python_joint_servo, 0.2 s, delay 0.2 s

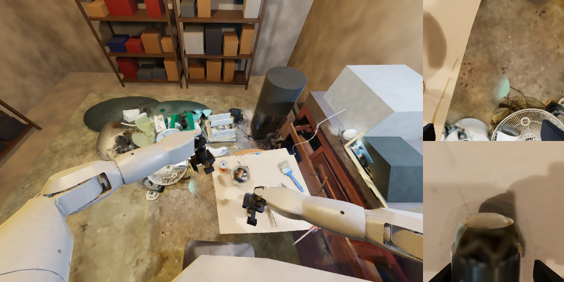R joints -36 -46 90 97 53 8 60, 346 -149 27, -1 -1 -100, 26 97 -1, 54. L joints 47 39 -76 -87 -22 -16 77, 501 114 163, -21 -12 -97, -49 87 0, 74. Torso joints -205. Base. Camera 158 61 907, 57 2 -82, 4 -100 0
right.servo_j([-0.628, -0.796, 1.572, 1.696, 0.917, 0.145, 1.043])
right.gripper.move(0.054)
left.servo_j([0.824, 0.683, -1.330, -1.512, -0.386, -0.277, 1.347])
left.gripper.move(0.074)
torso.move(-0.205)
base.move(0.000, 0.000, 0.000)

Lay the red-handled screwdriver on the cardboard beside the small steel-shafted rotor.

right.servo_j([-0.648, -0.925, 1.522, 1.866, 0.842, 0.096, 1.096])
right.gripper.move(0.055)
left.gripper.move(0.076)
